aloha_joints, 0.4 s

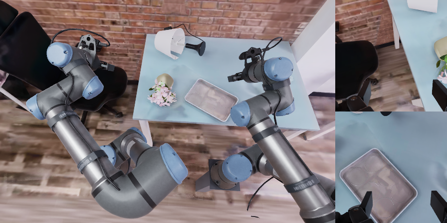R joints -62 -53 -124 -60 78 4, 405 -306 362, 57 6 -82, 29 -95 14, 78. L joints -46 -52 -120 -73 62 52, 407 346 382, 59 -8 -80, -23 -97 -7, 82. Camera -172 11 1047, 46 2 -89, 6 -100 1
[-0.796, -0.915, -2.102, -1.266, 1.077, 0.907, 0.93, -1.089, -0.924, -2.168, -1.048, 1.359, 0.064, 0.89]

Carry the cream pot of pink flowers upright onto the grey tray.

[-0.818, -0.994, -2.265, -1.040, 0.900, 1.148, 0.87, -0.979, -1.000, -2.343, -0.672, 1.334, -0.209, 0.81]
